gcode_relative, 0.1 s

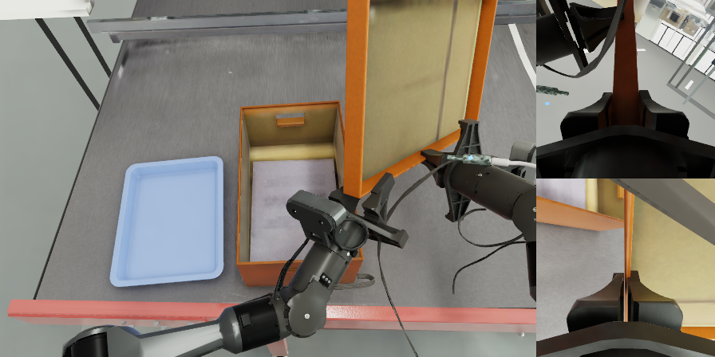R 369 -248 313, 77 32 -55, 58 1 81, 3. L 293 -136 371, 83 -54 15, 55 73 -41, 29. Camera 0 -16 867, 51 7 -85, 2 -100 -7

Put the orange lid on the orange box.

T1 G91 G1 X-3.1 Y1.6 Z3.5 A2.5 B-2.6 C-1.5 S0.0
T2 G91 G1 X-3.5 Y0.2 Z5.5 A2.7 B-2.6 C-1.2 S0.0
